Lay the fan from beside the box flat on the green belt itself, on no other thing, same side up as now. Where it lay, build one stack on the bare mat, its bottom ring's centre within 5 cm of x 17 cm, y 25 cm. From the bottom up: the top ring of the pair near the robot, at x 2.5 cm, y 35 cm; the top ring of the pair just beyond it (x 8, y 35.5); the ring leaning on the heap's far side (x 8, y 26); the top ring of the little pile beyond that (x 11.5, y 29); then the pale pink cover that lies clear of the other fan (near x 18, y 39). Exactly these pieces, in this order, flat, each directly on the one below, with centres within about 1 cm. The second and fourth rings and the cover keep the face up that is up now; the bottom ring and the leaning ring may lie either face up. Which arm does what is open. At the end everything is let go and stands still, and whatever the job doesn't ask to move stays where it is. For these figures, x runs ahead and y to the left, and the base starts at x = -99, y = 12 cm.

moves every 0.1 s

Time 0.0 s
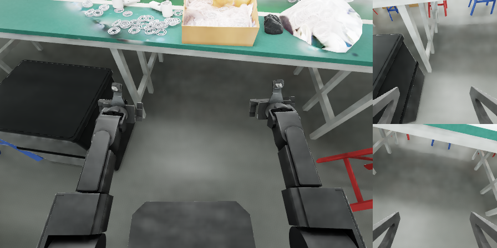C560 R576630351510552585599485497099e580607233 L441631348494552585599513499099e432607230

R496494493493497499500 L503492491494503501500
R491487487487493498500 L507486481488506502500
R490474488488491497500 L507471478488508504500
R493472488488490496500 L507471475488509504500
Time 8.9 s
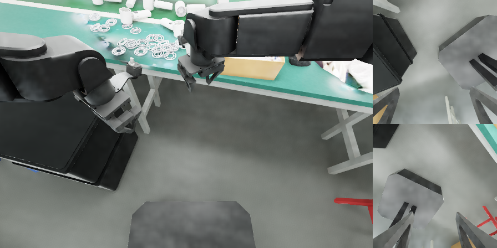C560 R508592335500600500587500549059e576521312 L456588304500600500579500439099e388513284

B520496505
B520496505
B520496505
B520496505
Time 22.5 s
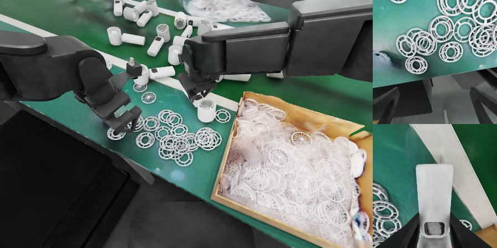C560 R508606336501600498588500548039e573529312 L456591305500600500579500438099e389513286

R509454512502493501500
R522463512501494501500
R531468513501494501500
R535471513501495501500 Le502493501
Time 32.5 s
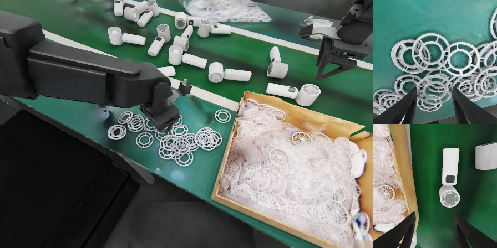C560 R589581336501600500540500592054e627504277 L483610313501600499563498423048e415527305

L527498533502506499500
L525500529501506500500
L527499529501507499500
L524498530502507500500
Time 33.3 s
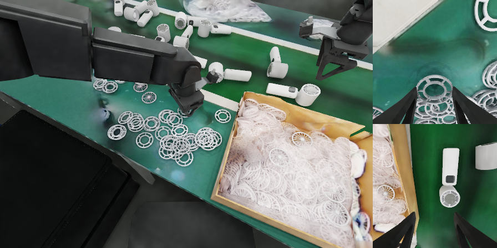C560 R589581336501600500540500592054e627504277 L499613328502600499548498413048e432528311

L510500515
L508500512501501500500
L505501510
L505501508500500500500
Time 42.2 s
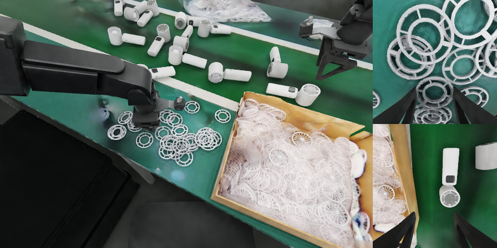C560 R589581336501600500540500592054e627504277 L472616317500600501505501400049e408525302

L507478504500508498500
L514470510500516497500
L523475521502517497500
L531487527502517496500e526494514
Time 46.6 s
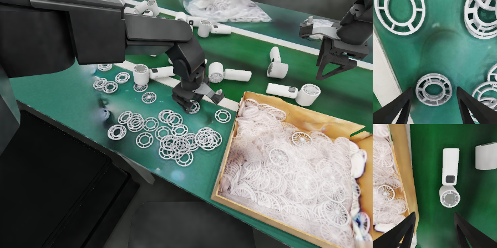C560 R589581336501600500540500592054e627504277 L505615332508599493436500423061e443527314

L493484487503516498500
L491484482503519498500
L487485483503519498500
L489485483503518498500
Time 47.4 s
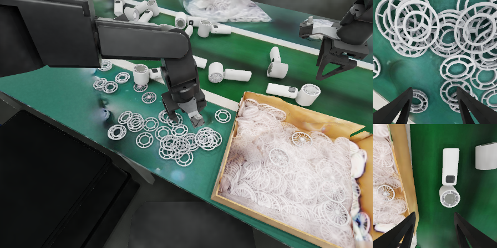C560 R589581336501600500540500592054e627504277 L499610318510599494407507465061e433526312

L489485481503519498500
L491488489502512499500
L490493490502507500500e494484499
L489498490502506500500e494486499
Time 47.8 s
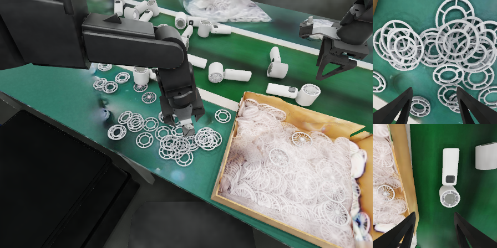C560 R589581336501600500540500592054e627504277 L498608312512599494402510480061e431523312

L486498489502507501500
L490497496502504500500
L493499500
L494502503
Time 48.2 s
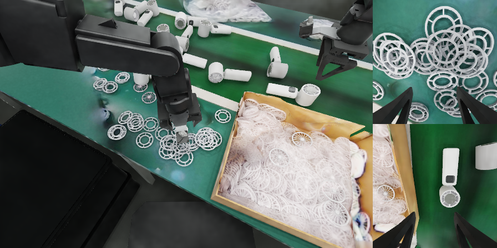C560 R589581336501600500540500592054e627504277 L497609309512599495402511485061e430522311

L493504502
L493504502
L494506501
L494509501
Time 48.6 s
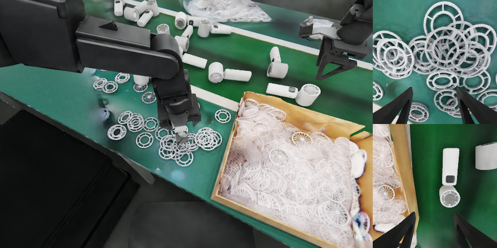C560 R589581336501600500540500592054e627504277 L497610310512599496402511486061e430522311

L494508499
L494505500
L495502502
L495502503
L495502503
L495502503
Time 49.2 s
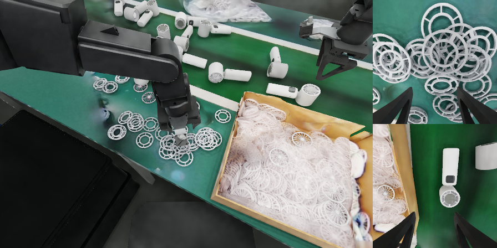C560 R589581336501600500540500592054e627504277 L496612309512599495401511487061e430524311

L495501502
L496500502
L497500502
hold
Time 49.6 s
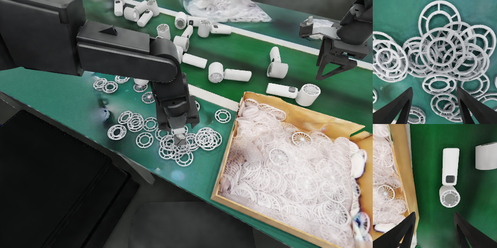C560 R589581336501600500540500592054e627504277 L495612310511599495402510486061e429524311

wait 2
L498503500
L497505501
L496507499
L498508498
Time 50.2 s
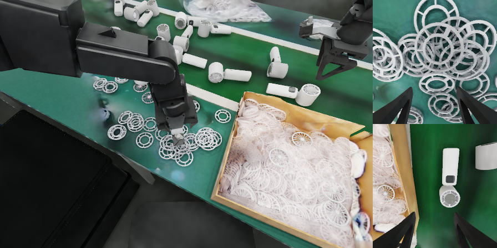C560 R589581336501600500540500592054e627504277 L494613310511599496402510486061e429524311

L499509498
L500507498
L500504498
L501502498
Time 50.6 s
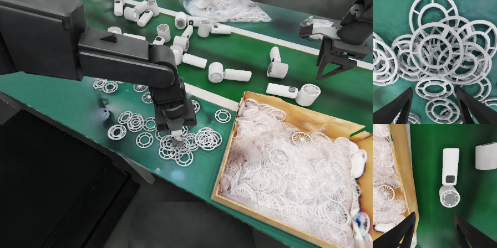C560 R589581336501600500540500592054e627504277 L494615310511599496402510485061e429525311

L502501499
L502501499
L501501498
L502501498
L502500498
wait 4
L500500500499500499482
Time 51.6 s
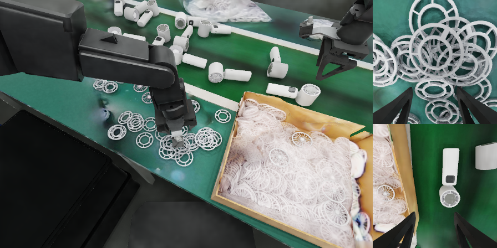C560 R589581336501600500540500592054e627504277 L494616310511599495402510485058e429526311

L500500500499500499482
L500500501501500500490
L499500501500500500495
L500500499499500500495
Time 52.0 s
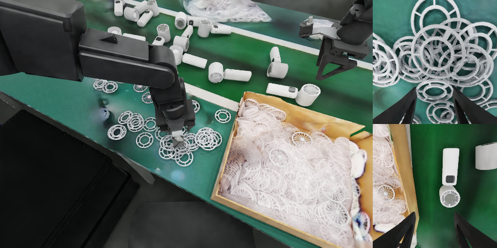C560 R589581336501600500540500592054e627504277 L494616310512599495402511485049e429526311

L500500500500500500495
L501495502500500500505
L502490503
L507489504
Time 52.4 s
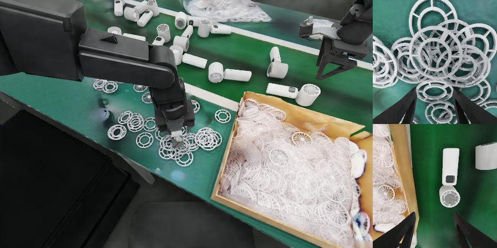C560 R589581336501600500540500592054e627504277 L494616309511599494402510485049e429526311

L512489505
L519489507
L525489506
L524487510
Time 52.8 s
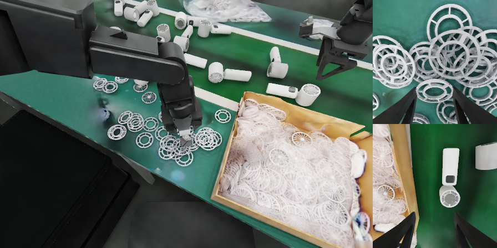C560 R589581336501600500540500592054e627504277 L500614309511599493402510485049e433526312

L519485513
L511487522505493502500
L507489527508487505500
L507493530509486506500
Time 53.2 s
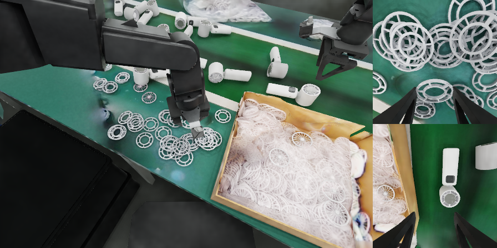C560 R589581336501600500540500592054e627504277 L502610316506600501404506474049e438525313

L507496527508486506500
L506497526508485506500
L505497526508485506500e522488504
L503497526508486507500e523486503
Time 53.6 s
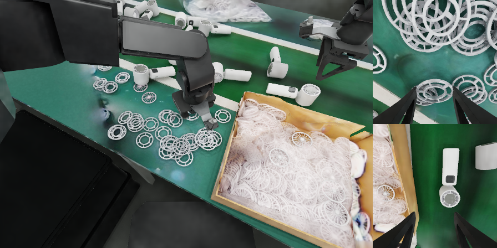C560 R589581336501600500540500592054e627504277 L504611323497600509411501455049e443524314

L502494527509488507500
L503493522507491504500
L501497515504496503500
L502499513503498502500
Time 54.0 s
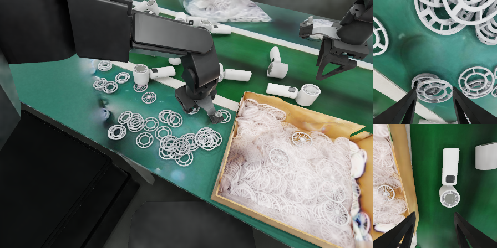C560 R589581336501600500540500592054e627504277 L504611329490598515416500445049e448522315

L503500512503498501500
L504501510
L503502509502499501500
L503503508
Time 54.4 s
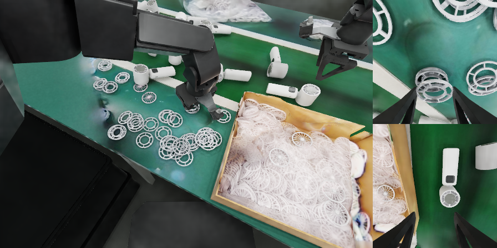C560 R589581336501600500540500592054e627504277 L504612333489598517418500443049e450523315

L503504505501499501500
L503504503
L503503499
L504501498
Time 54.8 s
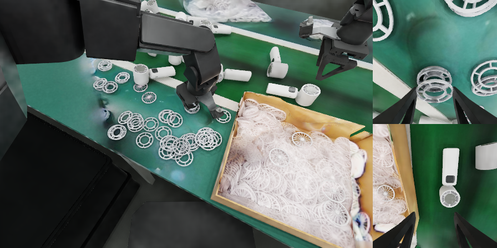C560 R589581336501600500540500592054e627504277 L504613334488598518418500442049e451523315

L503501498
L503501499
L503501499
L503501499
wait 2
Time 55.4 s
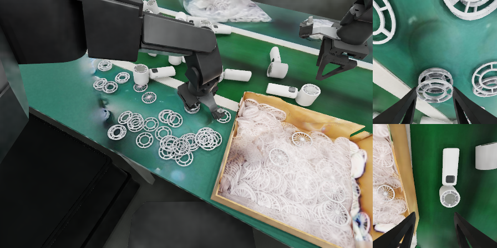C560 R589581336501600500540500592054e627504277 L504613334488598518418500443049e452523315

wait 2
L501502498
L501504496
L500504497
L500503497
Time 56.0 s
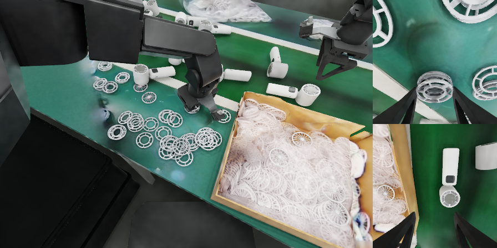C560 R589581336501600500540500592054e627504277 L504614333488598518418500442049e452524315

L501501499500501500514
L501500499500501500514
L500500499500501500510
hold
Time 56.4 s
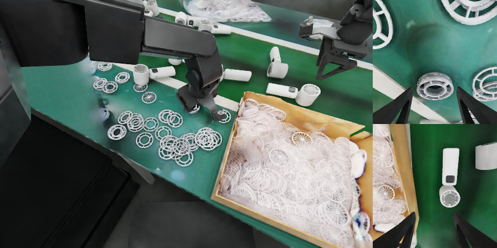C560 R589581336501600500540500592054e627504277 L505614333488598518418500442061e452524315

hold
hold
hold
L500493500
L499486500
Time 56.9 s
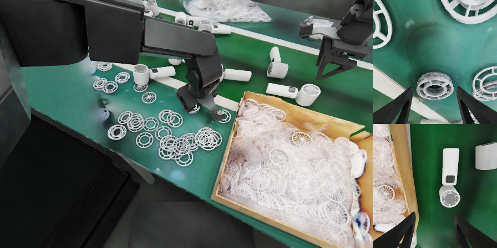C560 R589581336501600500540500592054e627504277 L505614333487598517418500443061e451524315

L493483494500492499500
L485482490501485499500
L475484490501484500500
L472487488500483500500
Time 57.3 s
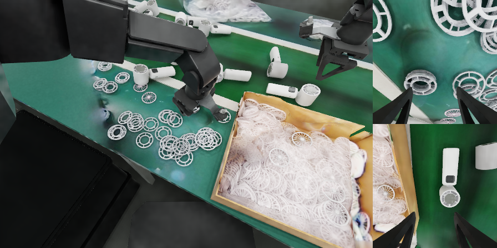C560 R589581336501600500540500592054e627504277 L501611327486598513432500427061e445522314

L476486487500483499500
L478485486500484499500
L483488492500491500500
L486492493501495500500
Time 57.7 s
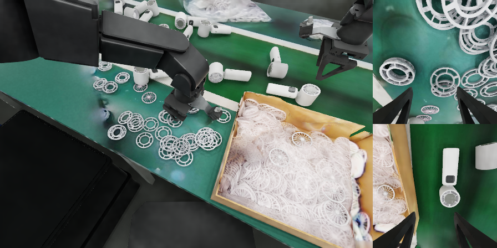C560 R589581336501600500540500592054e627504277 L495609322484598510447500415061e436521313

L488495493501494499500
L485497490499494499500
L487498494499495500500
L493501496e497494499
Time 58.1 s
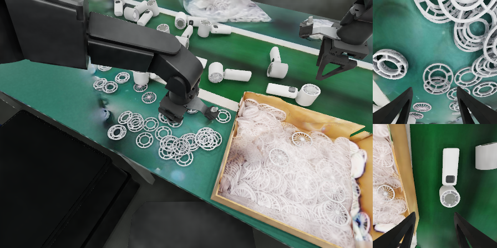C560 R589581336501600500540500592054e627504277 L491608320485598509452501412061e433521312

L496505497e501496500
L496505499
L499501502
L499502503
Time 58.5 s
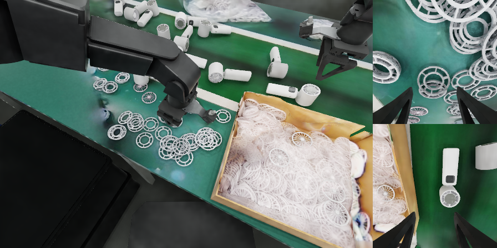C560 R589581336501600500540500592054e627504277 L490611319484598508453500412061e433521312

L499505502
L499505501
L499504501
L500501503
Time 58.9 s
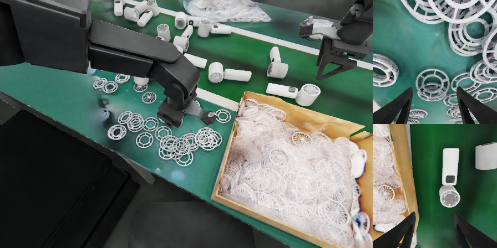C560 R589581336501600500540500592054e627504277 L490612319484598508453500412061e433522312

L500500503
L500500502
L500500502
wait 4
L500503501
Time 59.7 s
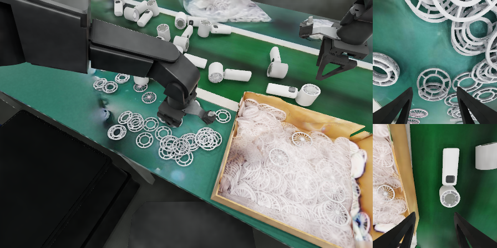C560 R589581336501600500540500592054e627504277 L490612320484598509453500412061e433522312

L500506501
L500508500
L500509499
L500508499
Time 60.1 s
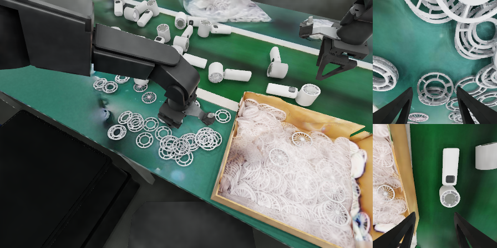C560 R589581336501600500540500592054e627504277 L490615320484598509453500412061e434524312

L500505499
L500502499
hold
Le497504499
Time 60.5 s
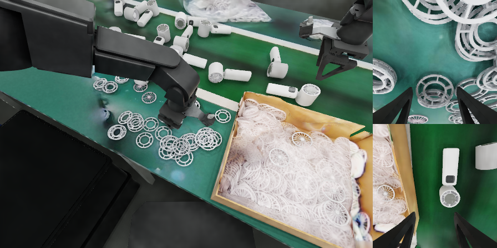C560 R589581336501600500540500592054e627504277 L490616320484598509453500412061e434525312

L500500500500500500482
L501500500500500499482
L499499502501500500490
L499498502501500500495
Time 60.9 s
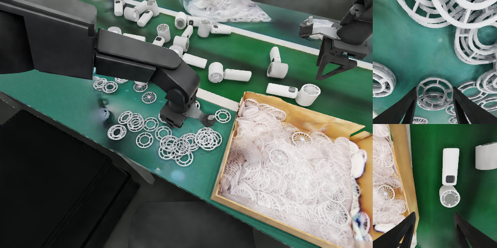C560 R589581336501600500540500592054e627504277 L490616319484598508453500412049e434526312

L499499501500500500495
L499499501500500500495
L499492500500500500505
L499486500
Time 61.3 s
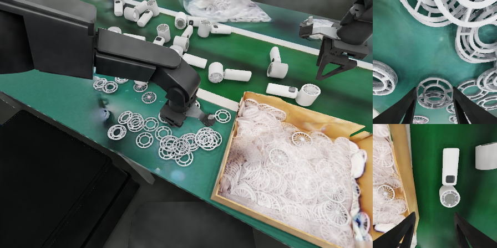C560 R589581336501600500540500592054e627504277 L490615320484598509453500412049e434525312

L509482508496503493500
L517478518493506487500
L518482531495503487500
L516489534497501490500
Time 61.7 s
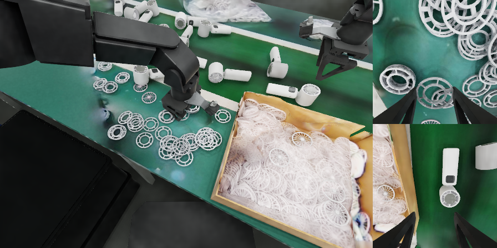C560 R589581336501600500540500592054e627504277 L496610323500600498445498416049e434523312

L515493527497502493500
L513495516499502496500
L511499512500500497500
L509503509499501497500
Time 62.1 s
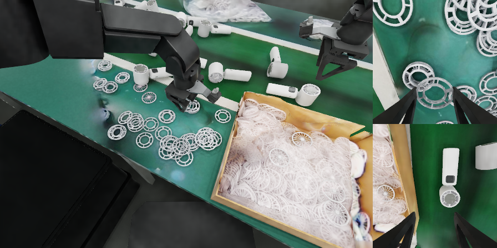C560 R589581336501600500540500592054e627504277 L500609330506600496443500418049e436523313

L510504509499501497500
L510506504498501498500
L508506502
L508505504499501498500
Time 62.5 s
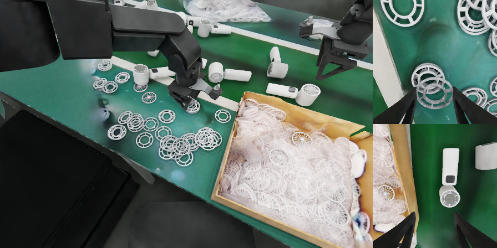C560 R589581336501600500540500592054e627504277 L502611333508600494442500418049e439525313

L509505503498501497500
L508505503
L506504501
L505502499
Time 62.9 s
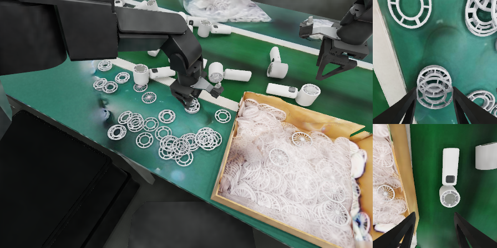C560 R589581336501600500540500592054e627504277 L503612334510599493442500418049e440526314

L504501498
L503501498
L503501498
L504501498
L503501498
L502501498
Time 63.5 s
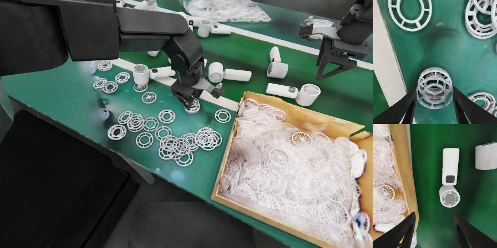C560 R589581336501600500540500592054e627504277 L504612334510599493442500418049e441526314

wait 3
L501502499
L503504499
L503504499
L502504499
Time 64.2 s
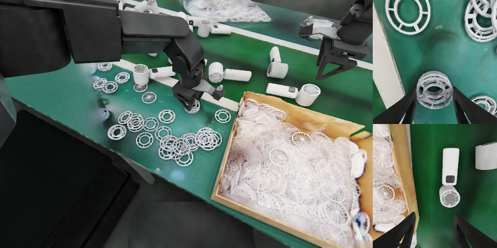C560 R589581336501600500540500592054e627504277 L505613333510599492442500419049e442527314

L500502501500500500514
L499501501500500500514
L500500501501500500510
hold
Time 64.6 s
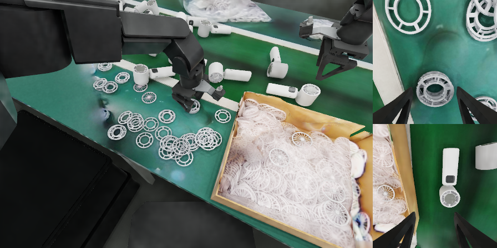C560 R589581336501600500540500592054e627504277 L505614333510599493442500419061e442527314

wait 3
L500493500
L500486500
L486483504501502501500
L471482510503504502500
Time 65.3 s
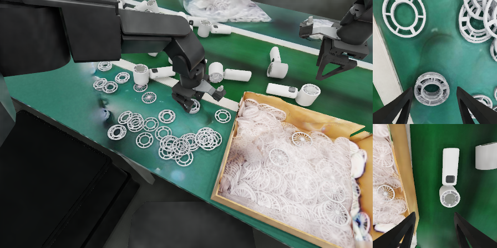C560 R589581336501600500540500592054e627504277 L503612332509599492439499421061e440526313

L462483516504502502500
L459487516503501502500
L462490514503502502500
L463490513503502502500
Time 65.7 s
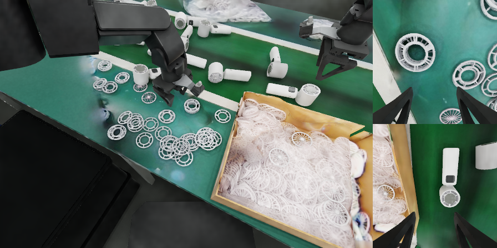C560 R589581336501600500540500592054e627504277 L489610337505600494436499423061e432524312

L461490514504502502500
L461489514504503502500
L462489512503503501500
L466492512503502501500
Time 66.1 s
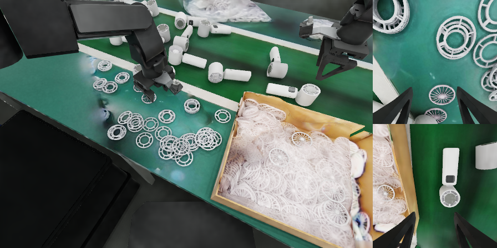C560 R589581336501600500540500592054e627504277 L475610341502600498432499426061e423523309

L471495510
L477496508502500501500
L480497506
L483497504501501501500
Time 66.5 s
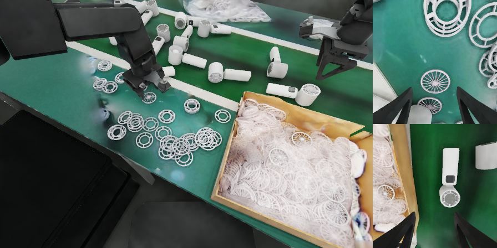C560 R589581336501600500540500592054e627504277 L467611344501600500432500427061e420522308

L486497503e496487498
L492499502e500489500
L493499503
L497501502
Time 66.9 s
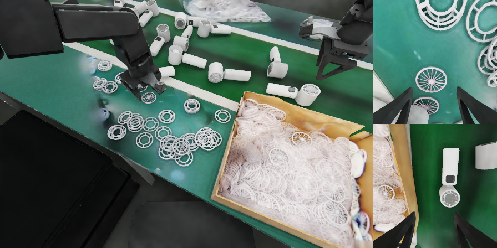C560 R589581336501600500540500592054e627504277 L465612344500600500431500427061e419521308

L497501502
L496503501
L496506501
L496506499
